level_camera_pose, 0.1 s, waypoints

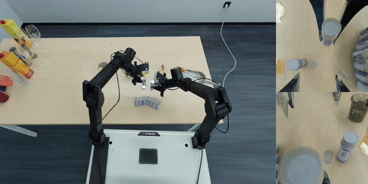R 88 859 498, -84 51 16, 20 4 98, 23. L 15 801 518, 57 82 -4, -3 -2 -100, 43. Camera 957, -1 88 47, 100 1 0
R522715375416551516520504598023 L504700379557582496497498400043

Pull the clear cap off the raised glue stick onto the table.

R518714377416551517521502598000 L504700379557582497497498400044
